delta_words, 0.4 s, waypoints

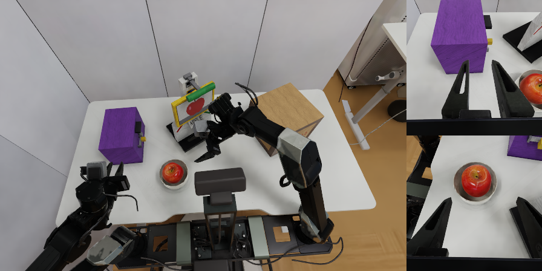R -42 656 340, -78 59 -22, -27 0 96, 84. L -288 626 268, -5 34 94, 100 0 6, 30. Camera 829, -2 86 52, 100 2 0

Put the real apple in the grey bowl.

done
